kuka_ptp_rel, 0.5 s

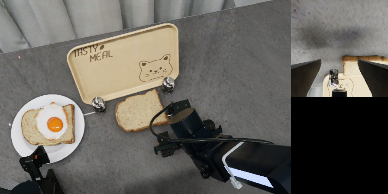R joints 21 118 50 6 9 18, 392 -134 55, 51 1 -86, 1 100 2, 69. L joints -4 129 33 67 1 -89, 421 216 67, 85 -7 -53, -53 4 -85, 83. Camera 186 25 839, 39 -12 -91, -29 -96 0

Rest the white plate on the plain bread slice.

R: PTP_REL {A1 -25.70, A2 -15.90, A3 -13.25, A4 2.90, A5 -17.51, A6 -26.08}
R: GRIP(69.6)
L: PTP_REL {A1 -0.01, A2 -0.09, A3 0.01, A4 -0.13, A5 -0.01, A6 0.01}
L: GRIP(83.4)
